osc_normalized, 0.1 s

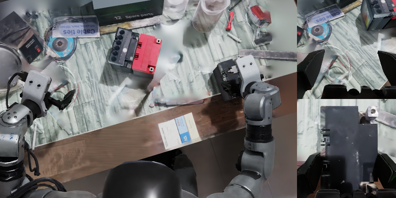R 346 -249 67, 46 18 -87, 34 -94 -1, 68. L 287 255 157, 68 -31 -67, -40 -91 1, 82. Camera 141 8 861, 17 0 -99, 4 -100 0

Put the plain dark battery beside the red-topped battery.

[-0.003, -0.003, 0.044, 0.000, 0.000, 0.000, 0.31, 0.000, 0.000, 0.000, 0.000, 0.000, 0.000, -0.99]
